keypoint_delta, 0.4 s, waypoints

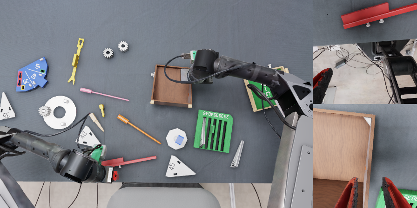R 124 881 184, 0 100 1, 100 0 0, 26. L -194 838 -150, 7 97 -25, 99 -9 -6, 98. Camera 995, -1 99 11, 100 1 0

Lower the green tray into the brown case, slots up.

R513496490500499474500500516
